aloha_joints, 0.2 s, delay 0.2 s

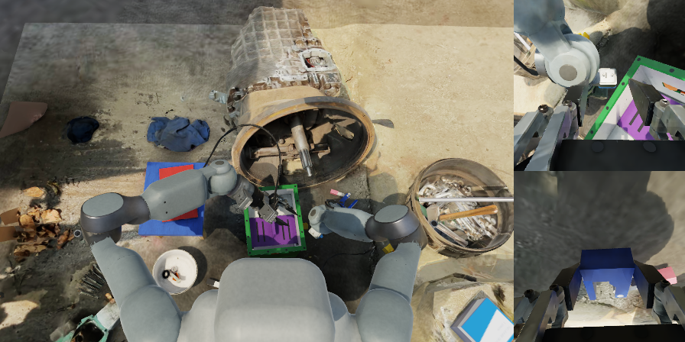R joints -8 66 -94 60 -27 -31 -40, 488 -304 1, 39 -38 -84, 70 72 0, 52. L joints -2 -54 68 -85 -12 -26 41, 365 -81 281, -26 -75 -61, -62 61 -49, 45. Camera 7 17 1583, 38 1 -93, 2 -100 -1
[-0.033, -0.949, 1.186, -1.484, -0.201, -0.450, 0.713, 0.44, -0.132, 1.152, -1.645, 1.043, -0.464, -0.549, -0.690, 0.51]

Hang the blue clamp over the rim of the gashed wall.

[-0.027, -0.958, 1.188, -1.479, -0.197, -0.445, 0.708, 0.45, -0.120, 1.143, -1.648, 1.067, -0.467, -0.555, -0.699, 0.11]
